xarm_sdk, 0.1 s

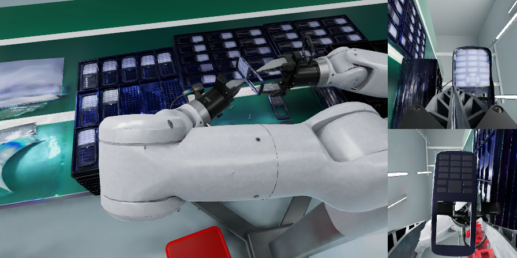R 320 194 274, -2 100 0, 0 0 -100, 65. L 340 224 248, 51 -86 -1, 0 -1 100, 1. Camera -125 440 762, 55 -9 -83, -17 -99 -1
right.set_servo_cartesian([320.4, 193.9, 274.0, -90.1, 0.0, 1.0])
right.set_gripper_position(668)
left.set_servo_cartesian([340.3, 223.8, 248.3, 90.5, -0.3, 31.0])
left.set_gripper_position(13)

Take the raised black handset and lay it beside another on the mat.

right.set_servo_cartesian([320.4, 193.9, 274.0, -90.1, 0.1, 1.0])
right.set_gripper_position(367)
left.set_servo_cartesian([340.3, 223.6, 248.3, 90.4, -0.3, 31.0])
left.set_gripper_position(0)
